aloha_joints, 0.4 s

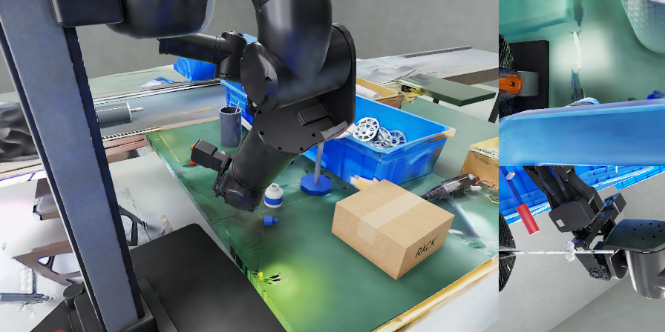R joints -8 -28 85 -67 41 5 -73, 266 -16 192, 78 57 25, 2 -42 91, 3. L joints -13 17 -33 -77 128 -10 72, 352 104 48, -6 -25 -97, 97 -24 0, 19. Camera -246 -626 523, 51 70 -50, 81 -59 0
[-0.218, 0.295, -0.568, -1.351, 2.230, -0.171, 1.257, 0.21, -0.147, -0.494, 1.475, -1.173, 0.713, 0.083, -1.279, 0.03]

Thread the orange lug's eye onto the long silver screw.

[-0.212, 0.305, -0.564, -1.377, 2.231, -0.178, 1.272, 0.00, -0.147, -0.494, 1.475, -1.173, 0.713, 0.083, -1.279, 0.00]
